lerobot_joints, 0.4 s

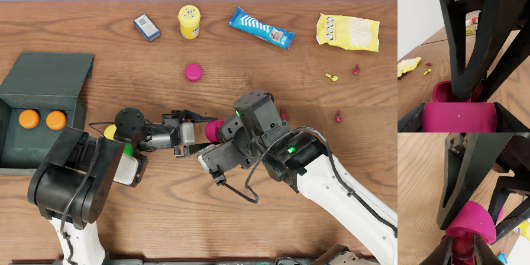R joints 34 79 54 -29 -7 -93, 286 -27 155, 41 44 -80, 64 49 59, 17. L joints -18 115 32 80 66 15, 300 -7 137, 10 -99 -2, -97 -10 -22, 49. Camera 31 31 906, 33 -1 -94, -1 -100 1
{"right_j1.pos": 34.4, "right_j2.pos": 79.1, "right_j3.pos": 54.2, "right_j4.pos": -28.8, "right_j5.pos": -7.5, "right_j6.pos": -92.8, "right_grip.pos": 19, "left_j1.pos": -17.6, "left_j2.pos": 114.8, "left_j3.pos": 32.4, "left_j4.pos": 79.7, "left_j5.pos": 66.2, "left_j6.pos": 14.9, "left_grip.pos": 54}

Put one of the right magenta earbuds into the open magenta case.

{"right_j1.pos": 34.6, "right_j2.pos": 79.3, "right_j3.pos": 54.1, "right_j4.pos": -28.6, "right_j5.pos": -7.4, "right_j6.pos": -92.6, "right_grip.pos": 33, "left_j1.pos": -17.6, "left_j2.pos": 114.8, "left_j3.pos": 32.4, "left_j4.pos": 79.7, "left_j5.pos": 66.2, "left_j6.pos": 14.9, "left_grip.pos": 46}
